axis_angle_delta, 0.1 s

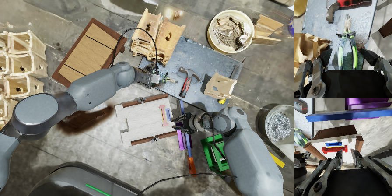R 431 -172 158, -30 45 -84, -84 -54 1, 27. L 635 -4 44, 35 -41 -84, -93 -20 -29, 87. Camera 423 -39 1003, 8 4 -100, 41 -91 0

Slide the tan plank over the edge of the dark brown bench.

right position: 0.0 0.0 0.0; gripper: 2.8
left position: -0.3 0.1 -0.3; rotation: 0.47 0.79 -0.40 0.5; gripper: 8.8
